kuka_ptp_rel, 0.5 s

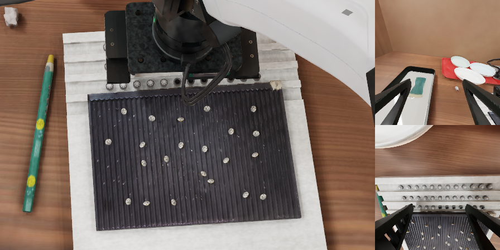R joints 37 113 78 -50 2 31, 305 -28 39, 8 2 -100, 9 -100 -1, 95. L joints 5 2 1 -5 3 -5, 243 265 178, 100 5 -9, 6 -99 11, 95. Camera 4 8 730, 33 -7 -94, 1 -100 7

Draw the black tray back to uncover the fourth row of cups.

R: PTP_REL {A1 0.61, A2 -0.86, A3 -0.86, A4 0.35, A5 0.46, A6 0.39}
